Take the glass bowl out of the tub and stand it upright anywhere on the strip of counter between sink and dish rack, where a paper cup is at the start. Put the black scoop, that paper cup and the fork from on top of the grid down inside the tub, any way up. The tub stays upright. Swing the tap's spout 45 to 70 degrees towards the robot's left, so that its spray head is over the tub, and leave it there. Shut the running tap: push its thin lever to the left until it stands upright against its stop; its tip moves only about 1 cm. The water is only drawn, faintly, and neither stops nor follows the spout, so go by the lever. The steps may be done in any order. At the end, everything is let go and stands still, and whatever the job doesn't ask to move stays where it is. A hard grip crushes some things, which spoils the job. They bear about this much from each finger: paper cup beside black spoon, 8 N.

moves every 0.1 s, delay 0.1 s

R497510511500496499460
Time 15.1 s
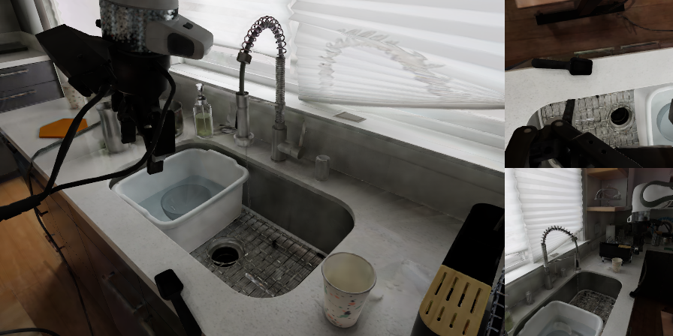C531 R458565359480598503436485576084e367504301

R494519522500492499460
R492528532500488498460
R491533537500487497468
R491534538500486497477
R491534537501486497486
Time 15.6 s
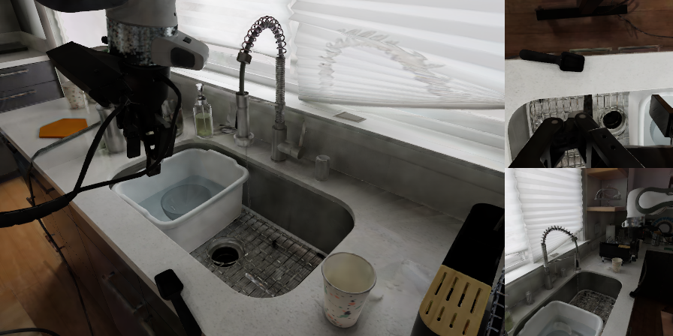C531 R455572367481598500429487569050e368504302

R492533536501486497495
R492532536501486497500
R492531536501486497500
R492531537501486497500
R493532537501486497500
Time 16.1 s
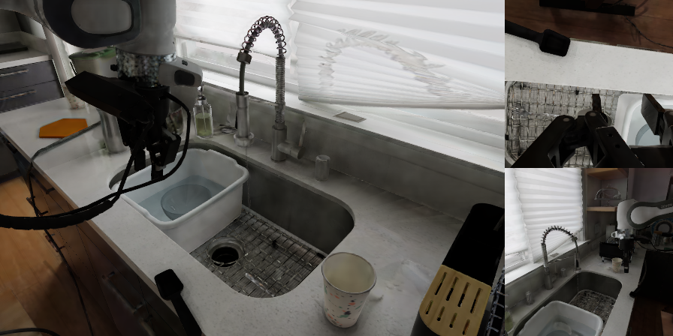C531 R451584381485599496418490556040e371503306

R493532538501486497500
R493532538502487497500
R493532538502487498500
R493532538502487498500
R493532538502487498500
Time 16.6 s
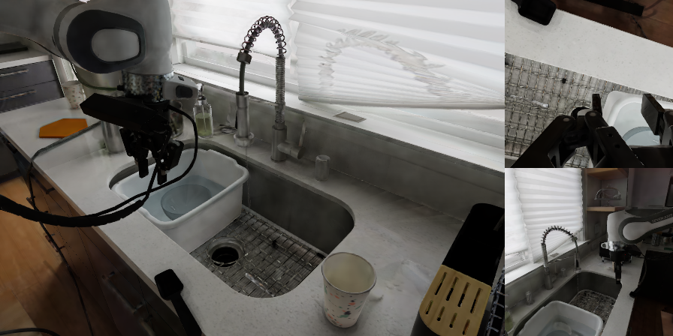C531 R448596394489599494410492542040e376503312

R493532539502487498500
R493531539503487498500
R493531540503487498500
R493531540503487498500
R492531540502487499500
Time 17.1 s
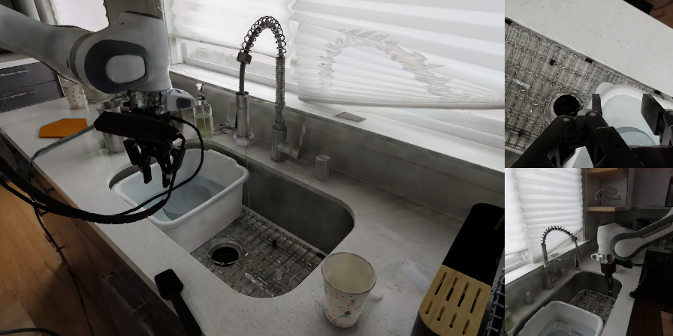C531 R445608408493600494404495527040e381503321

R493531541502487499500
R494530542502487499500
R496529543502487498500
R497529544502487498500
R497529545502487498500
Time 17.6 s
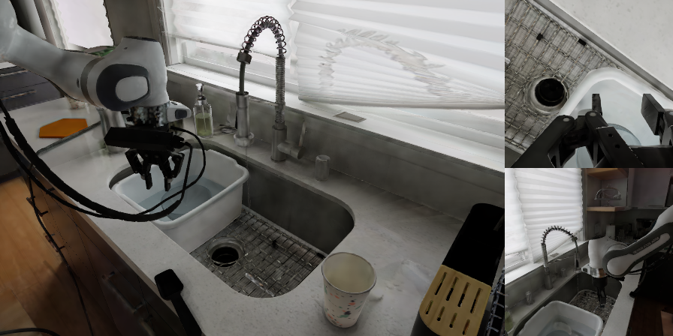C531 R440620420495600494401496512040e385505331

R498530545502487498500
R498530544502486497500
R498530544502486497500
R497530544502485497500
R497530544501485497500
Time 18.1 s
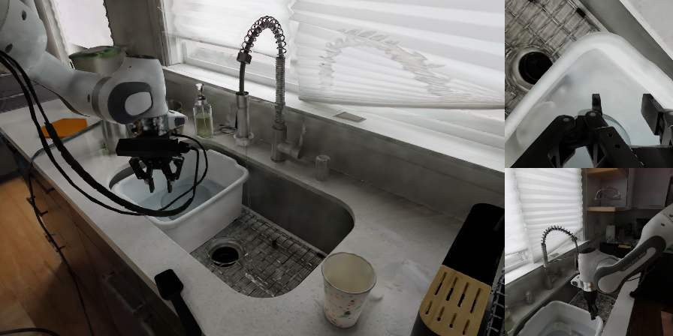C531 R436632434498600496400498497040e390509343

R496531544501485497500
R496532544502484497500
R495532544502483497500
R494533543502483497500
R493533543502484497500
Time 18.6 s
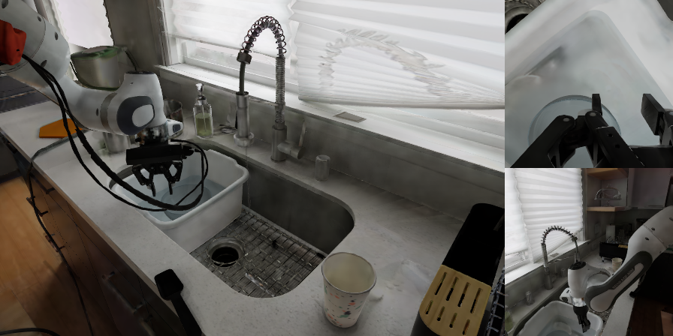C531 R432643447501600497402500479040e394516355

R491533543503485497500
R490533542503486497500
R495523532502490498500
R495522529502490498500
R495519527503490498500
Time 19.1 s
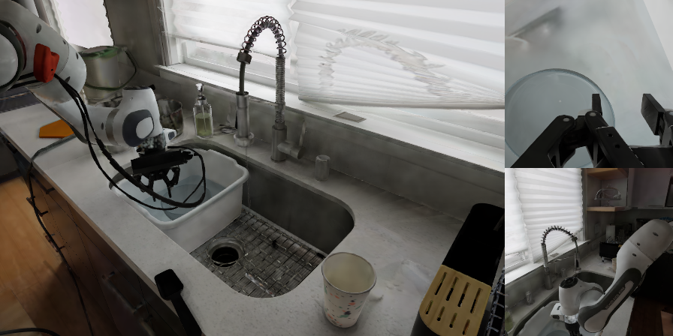C531 R427655458504600498407503464040e396523365

R495518526503490498500
R496513521502492499500
R496512518502493499500
R497510516502493499500
R497509515502493498500
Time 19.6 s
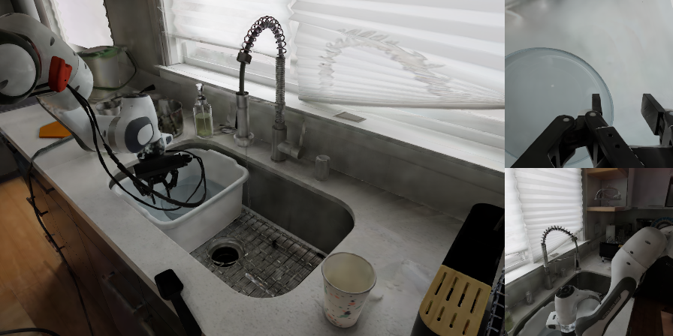C531 R424662463504600500410504456040e397528370

R496508514502493498500
R496507514502494498500
R497507513502494499500
R498506513502494499500
R498506513502494499500
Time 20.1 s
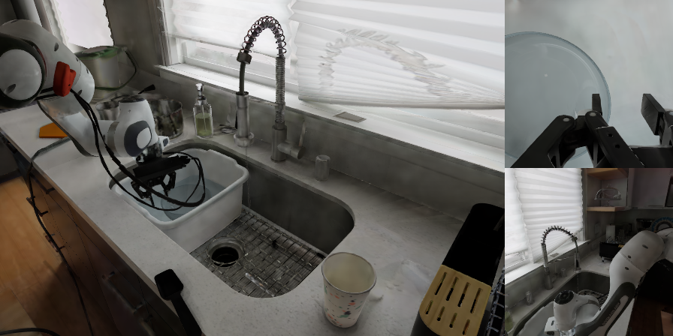C531 R422665465505600501413505450040e397530372

R499504511502496499500
R500502510502497499500
R502501509502498499500
R502499509502498499500
R503499508502498499500
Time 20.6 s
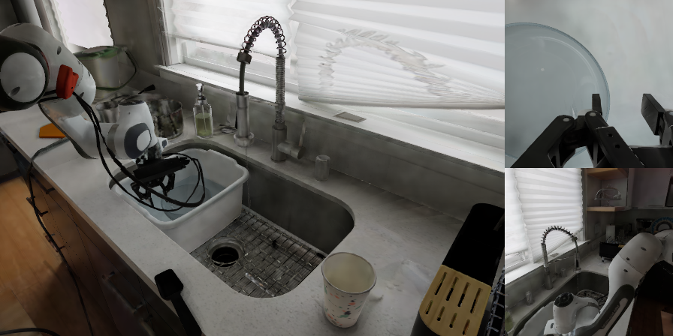C531 R421667466505600502415505448040e397531373

R503499508
R502499506
R501500504
R500500502
R500500501
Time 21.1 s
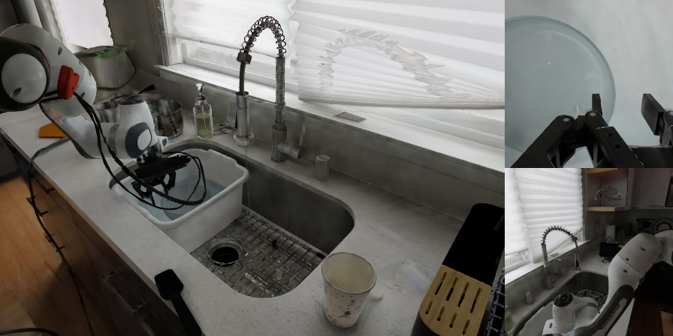C531 R422666468506600503415507447040e397532374

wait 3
R501508503
R501517507
R502524507
R502529507
R502526505
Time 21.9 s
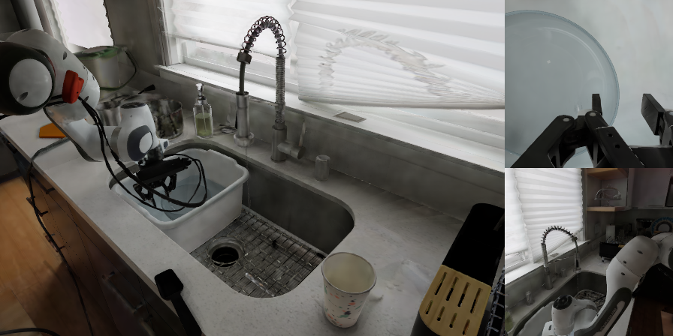C531 R422670469506600503416507447040e398534375

R503520504
R504514503
R504510502
R504507502
R504506501
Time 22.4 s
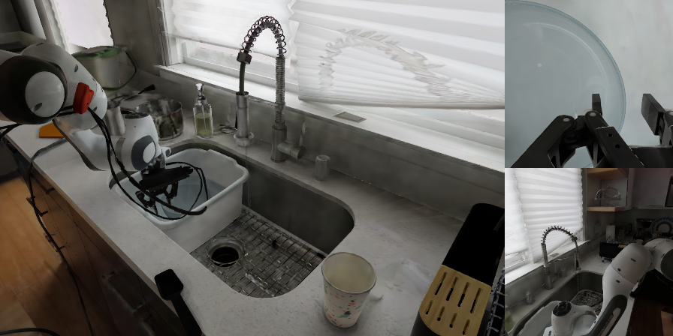C531 R421677470505600503416506446040e399539379

R504504501
R504503500
R504501500500501499460
R503501500500501499460
R503500499500501499462
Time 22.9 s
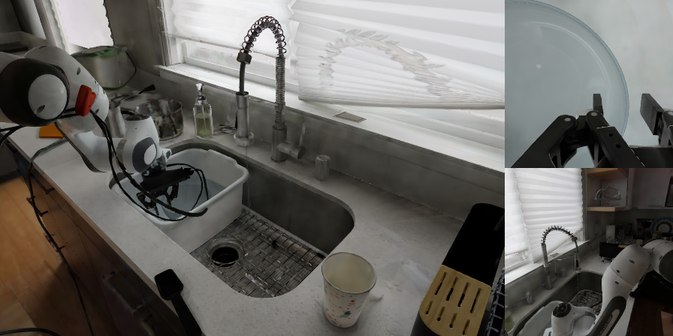C531 R422679471505600504416506446033e399540379

R503500499500501499471
R501501498499501499480
R499502497499501500484
R499502497499501500485
R499502497499501500485
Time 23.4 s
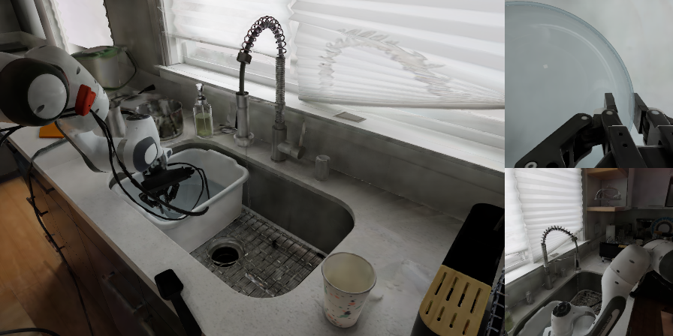C531 R423678471506600504416507446016e399540379

R499502497
R499502497
R499502497
R499502497
R499490497500500499490
R499478498501500498490
R499467497501500497490
R498458496502501496486
R497452493502501496487
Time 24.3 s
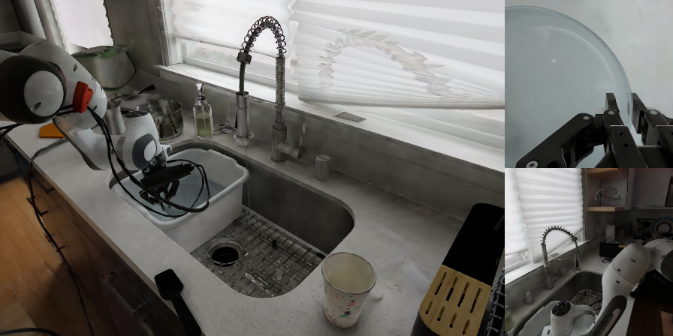C531 R424675473508599506416510447012e398538379

R495450490501501496489
R495462487500501498491
R495474484499501499493
R498482486499501499493
R501484488499501499493
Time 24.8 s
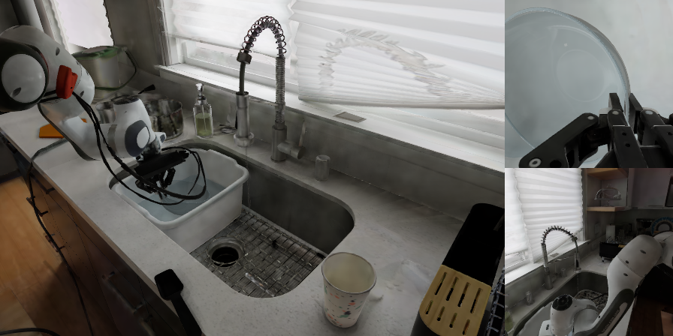C531 R422665473511599508416514447007e395532375

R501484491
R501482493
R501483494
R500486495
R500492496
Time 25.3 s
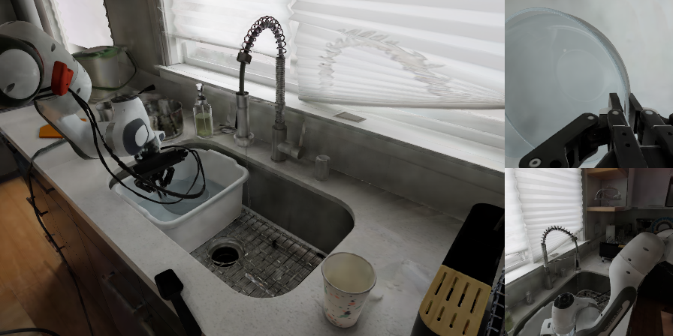C531 R423662472512599508416515447007e395530373

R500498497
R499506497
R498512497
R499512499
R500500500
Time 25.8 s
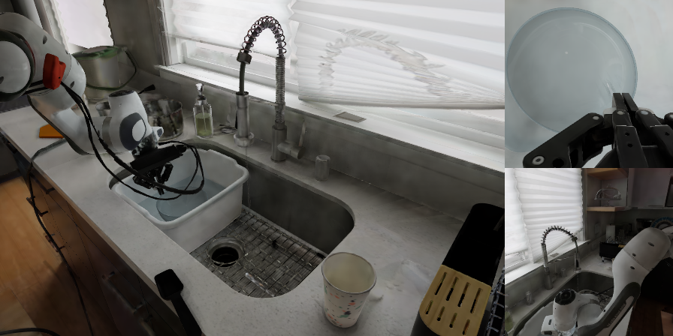C531 R423659470513599507416515447000e394528371

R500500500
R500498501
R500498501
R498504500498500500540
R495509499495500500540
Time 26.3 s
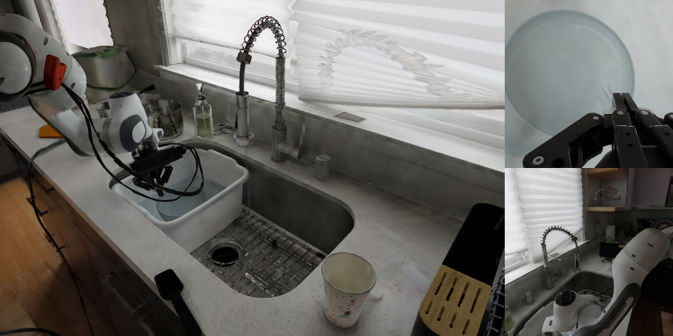C531 R422660469513599507416514447001e394528371

R492515499493501500538
R491518502492501500529
R493521505491501500521
R496523507491501499512
R500528509494501499500
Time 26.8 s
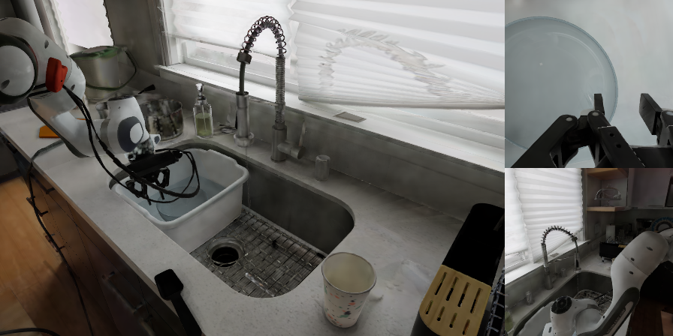C531 R419664466512599497416509447038e393530374

R503533509497500499500
R505533509
R506530509
R506523512
R505518514
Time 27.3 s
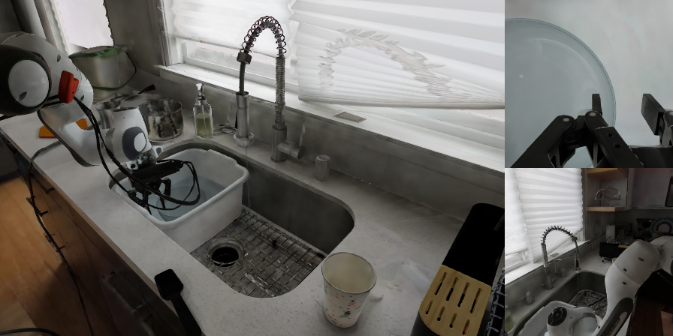C531 R419674464513599491416506447040e393536378

R504513514503500500500
R503510514503500500500
R503508514503500500500
R502506514503500500500
R502505513503500500460
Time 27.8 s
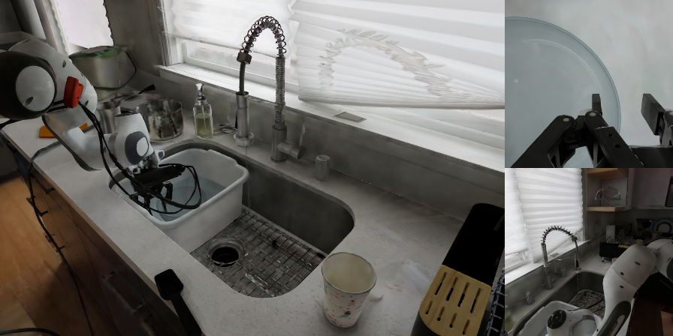C531 R419678464513599490416506447040e394538380

R502505513503500500460
R502505513503500500462
R501506511503500500472
R499507509502500500481
R499507506502500501489
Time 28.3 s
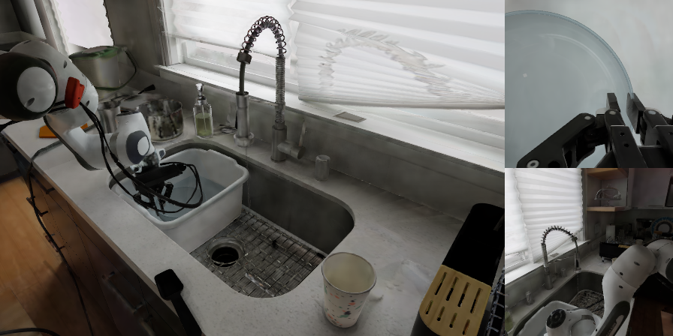C531 R420677466513599492416507447011e394539380

R499507504501500501489
R499507503501500501489
R499507503
R499507503
R499507503
R499507503
R499495503502499499490
R499483503503499498490
R500472502503499497490
R500461500503500496490
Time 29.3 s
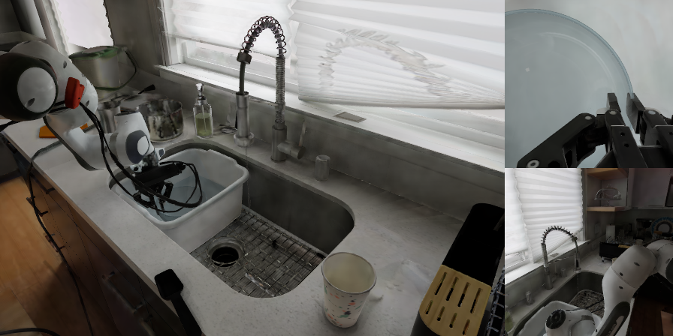C531 R420677468514599494416509447010e394539380

R500452497503500495490
R499447494503500495492
R497458488501500496493
R496470484500500498495
R499479484
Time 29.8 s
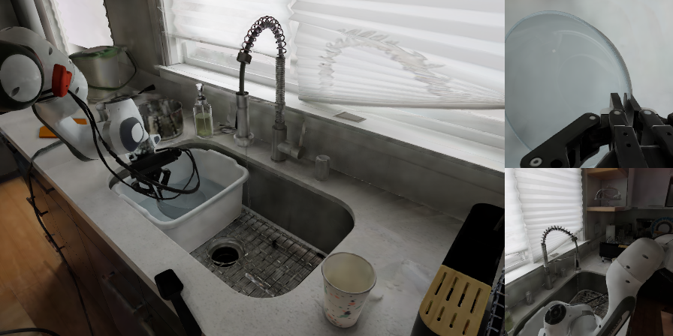C531 R420666471519598499416515447005e391534377

R502481486
R504480489
R503479491
R502479493
R501482495
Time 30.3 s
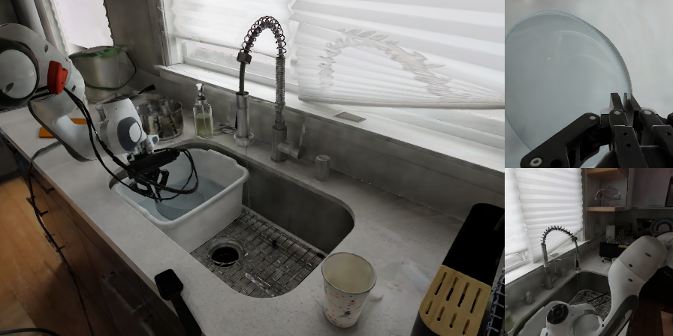C531 R420665469519598498416515447005e391532376

R500487496
R500494497
hold
R500504501
R500505502
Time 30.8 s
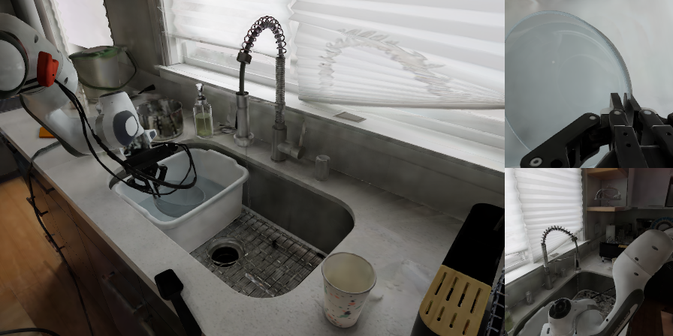C531 R420660467520598498416516448005e390528373

R501504503
R501503504
R501503504
R501503504
R501502504
R501501505
R501500505
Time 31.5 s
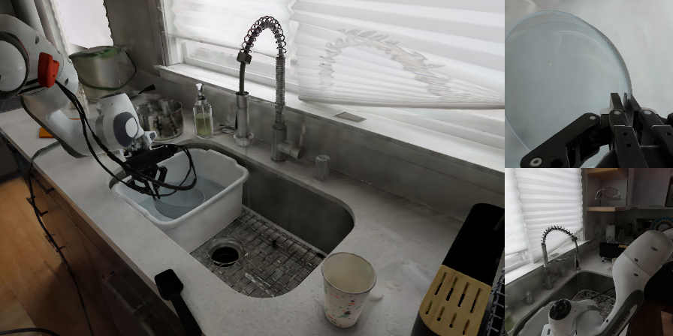C531 R420661466520598497416515447005e390529373

R501500504
R501500503
hold
hold
hold
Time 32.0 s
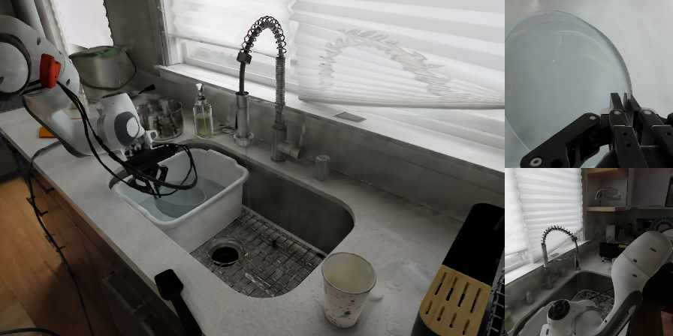C531 R420661468520598498416516448005e390529374

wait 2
R509480495501500497496
R518461491503500494496
R527443486505500492496
R530431479506500491496
R530429470506500490496
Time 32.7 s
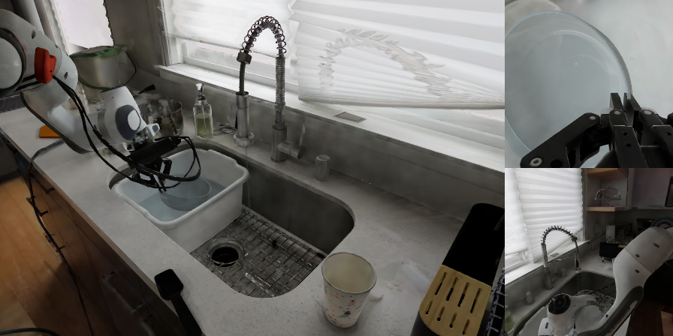C531 R426653469526597501418523448005e390526370

R529431464506500490496
R525442462506500491496
R522452462506500493496
R519461464506500494496
R519466467506500494496
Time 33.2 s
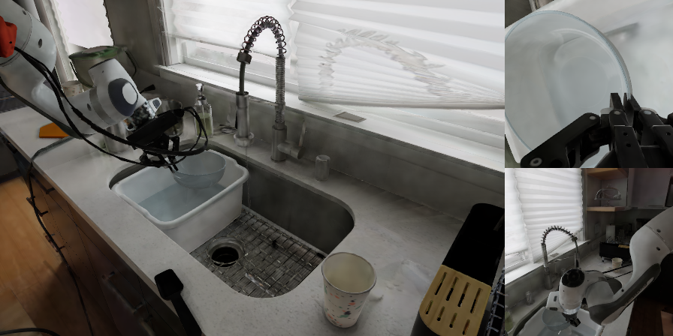C531 R441631461539592507421537450005e388515356

R519469468506500496496
R520471469505501498496
R522473468504502500496
R524475468504502500496
R526477466503501500496
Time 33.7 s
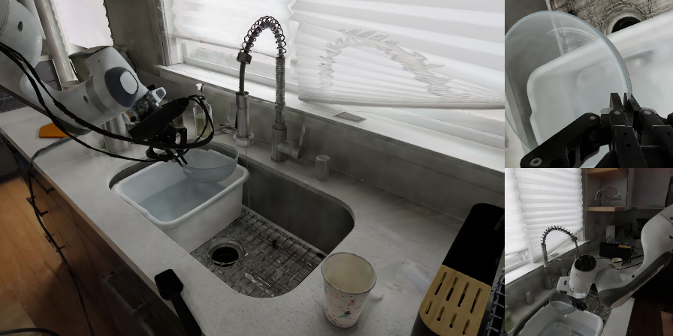C531 R451620451544589508421543455005e387510346

R526480464502500500496
R526483463502500500496
R526485462502500500496
R525488462502500500496
R525490463502500500496
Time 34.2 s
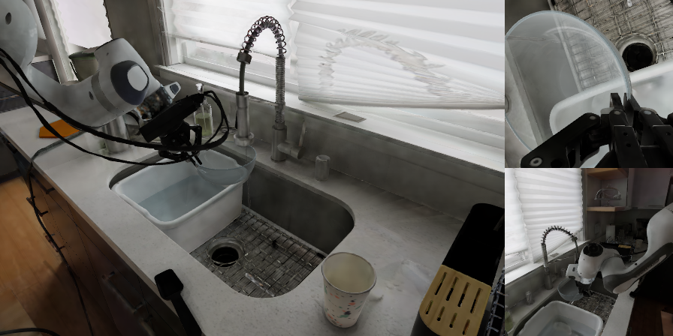C531 R464614439546589506419544461005e388507339

R525492463503500500496
R526494464503500500496
R527495465503499499496
R527496466503499499496
R527496468504499499496
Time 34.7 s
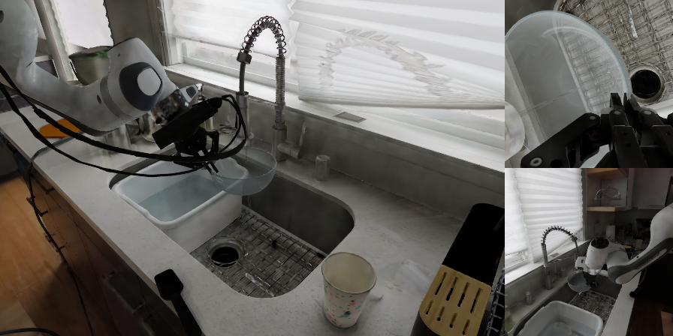C531 R477612426547588502417544465005e389506334

R528496469504499499496
R529496470504499499496
R530497471504499499496
R530497472504500499496
R531498473504500499496
